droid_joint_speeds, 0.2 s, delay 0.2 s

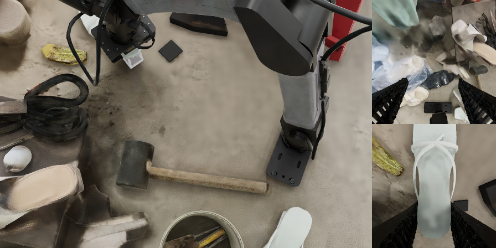R joints -1 111 82 -53 6 28, 392 -254 61, 14 -11 -98, -51 -86 2, 51. L joints 12 76 99 -85 6 10, 268 273 313, 48 0 -88, 1 -100 1, 94. Camera 148 27 761, 9 -24 -97, -92 -40 1

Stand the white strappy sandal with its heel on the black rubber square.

[-0.14, -0.12, -0.21, 0.08, -0.03, -0.26, 0.91, 0.00, 0.00, 0.00, 0.00, 0.00, 0.00, 0.00]
